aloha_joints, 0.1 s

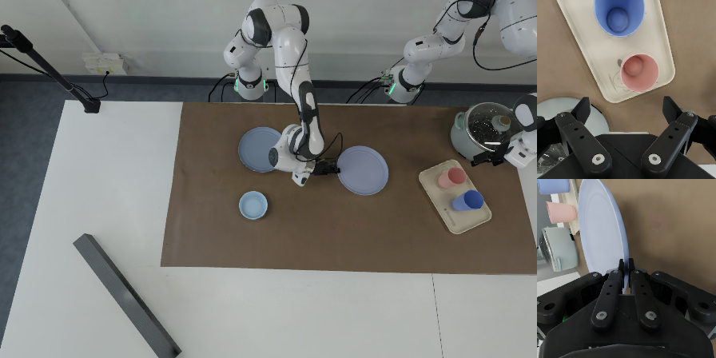R joints 53 24 -34 -115 84 117 -37, 528 -9 80, -6 81 -58, 5 -58 -81, 8. L joints 9 -1 2 -113 -6 110 12, 533 526 209, 1 -10 -100, 7 -99 10, 88. Camera 953 -294 1300, -30 -1 -95, -2 100 0
[0.158, -0.025, 0.032, -1.966, -0.102, 1.925, 0.214, 1.00, 0.918, 0.412, -0.585, -2.013, 1.461, 2.047, -0.639, 0.09]

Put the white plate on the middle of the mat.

[0.158, -0.025, 0.032, -1.966, -0.102, 1.925, 0.214, 1.00, 0.922, 0.528, -0.544, -1.901, 1.523, 2.074, -0.609, 0.00]
